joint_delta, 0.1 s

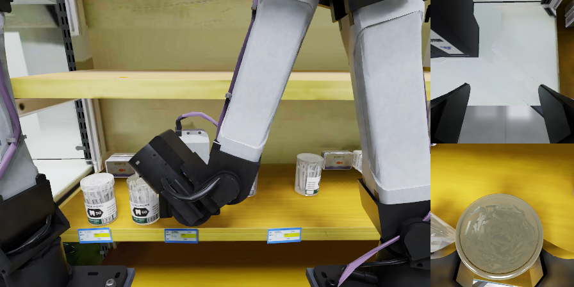R joints 77 106 33 32 63 40, 208 63 30, 94 14 -31, 15 -99 -2, 56. L joints 76 88 81 -64 53 66, 189 505 230, 83 0 -56, 0 -100 0, 87. Camera -247 5 298, 95 0 -30, 0 -100 -1

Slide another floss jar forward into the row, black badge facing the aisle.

R512514520441544537488
